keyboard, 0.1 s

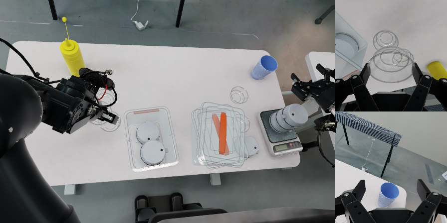R 573 569 400, -21 32 92, 90 -31 31, 87. L -103 696 247, 10 97 24, -92 0 39, 80. Camera 851, 16 92 35, 99 -17 0

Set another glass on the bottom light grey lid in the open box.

R> d5 f6 s9 k3 j1 L> d12 r3 s2 e1 x10
